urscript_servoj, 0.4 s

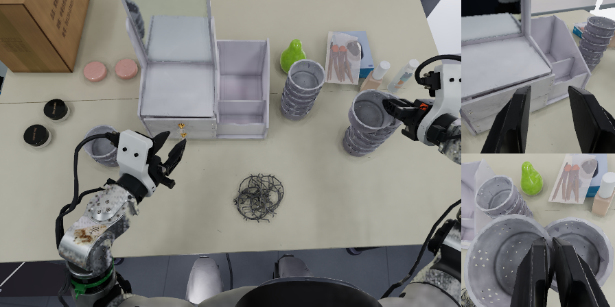R joints -52 -52 -17 9 83 88 -16, 374 -209 201, 74 34 -58, 22 -94 -28, 7. L joints -12 44 38 -44 -71 76 -3, 292 171 186, 86 -43 -28, -42 -90 8, 30. Camera 70 62 694, 37 2 -93, 5 -100 0
servoj([-0.9062, -0.9073, -0.2883, 0.1608, 1.4472, 1.5354, -0.2755]) # right
rq_move(234) # right
servoj([-0.2048, 0.7619, 0.6696, -0.7658, -1.2337, 1.3200, -0.0596]) # left
rq_move(158) # left

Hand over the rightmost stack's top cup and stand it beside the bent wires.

servoj([-0.5771, -0.5400, -0.3002, -0.4967, 1.5913, 1.3309, -0.6618]) # right
rq_move(255) # right
servoj([-0.6471, 0.7049, 0.0991, -0.6237, -1.7504, 1.3062, 0.7415]) # left
rq_move(159) # left
